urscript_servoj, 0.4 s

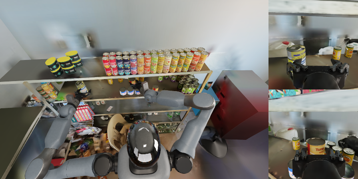R joints -112 -60 84 104 125 8 28, 663 38 161, 84 47 -26, 48 -87 0, 59. L joints 132 -4 -110 -100 -90 21 2, 617 477 138, 96 -14 -25, -14 -99 0, 99. Camera -127 27 923, 67 0 -74, -4 -100 -3
servoj([-1.9543, -1.0443, 1.4618, 1.8233, 2.1883, 0.1386, 0.4949]) # right
rq_move(109) # right
servoj([2.2971, -0.0629, -1.9175, -1.7444, -1.5734, 0.3752, 0.0280]) # left
rq_move(11) # left

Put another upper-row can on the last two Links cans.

servoj([-2.0673, -1.1987, 1.4760, 1.7750, 2.1630, 0.2434, 0.5654]) # right
rq_move(150) # right
servoj([2.2714, -0.0602, -1.9547, -1.5851, -1.5270, 0.4414, 0.1309]) # left
rq_move(10) # left
